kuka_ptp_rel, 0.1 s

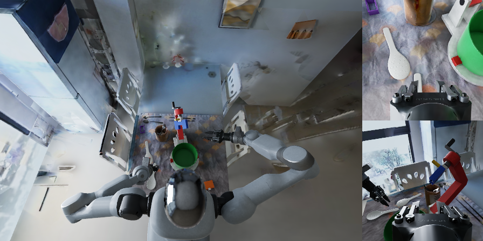R joints 72 43 -146 104 101 26 -44, 450 -144 312, 24 88 -40, 94 -31 -12, 38. L joints 85 -24 -8 -140 -99 33 -59, 300 194 86, 44 -15 -89, -16 -98 9, 39. Camera -87 26 1425, 50 -1 -87, 3 -100 2

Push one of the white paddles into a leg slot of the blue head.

R: PTP_REL {A1 -0.20, A2 -1.89, A3 0.82, A4 0.01, A5 -2.45, A6 -0.27, A7 0.32}
R: GRIP(38.6)
L: PTP_REL {A1 -1.60, A2 -0.82, A3 1.48, A4 0.52, A5 -2.13, A6 0.29, A7 -2.49}
L: GRIP(40.3)
